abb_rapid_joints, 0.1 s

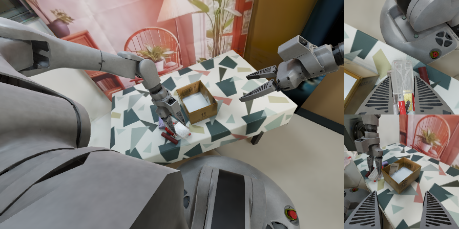R joints -10 -57 -42 -113 36 -41 54, 495 -9 211, 11 76 -64, 99 -14 0, 118. L joints -67 68 154 -108 -16 -6 -49, 351 263 44, -14 -28 -95, -88 47 0, 57. Base. Head 25 54. Camera 29 48 643, 52 36 -78, 32 -92 -22
T_ROB_R: MoveAbsJ [-10.0,-56.6,-41.6,-113.1,35.9,-40.6,53.9], vmax, fine, tool0;
T_ROB_R: g_MoveTo 118.4;
T_ROB_L: MoveAbsJ [-67.0,68.1,154.5,-108.0,-16.1,-6.2,-49.4], vmax, fine, tool0;
T_ROB_L: g_MoveTo 56.7;
Set_base [0.0,0.0,0.0];
Set_head [25.0,53.8];

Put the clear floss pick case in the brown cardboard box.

T_ROB_L: MoveAbsJ [-69.2,69.1,154.9,-109.1,-16.3,-5.9,-51.1], vmax, fine, tool0;
T_ROB_L: g_MoveTo 51.0;
